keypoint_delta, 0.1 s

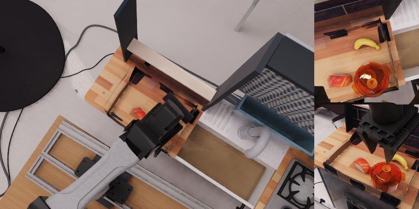R -4 835 36, 24 94 23, 67 1 -74, 47. Camera 953, 1 99 15, 100 -1 0

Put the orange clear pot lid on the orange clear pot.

R497492501508498498502497504
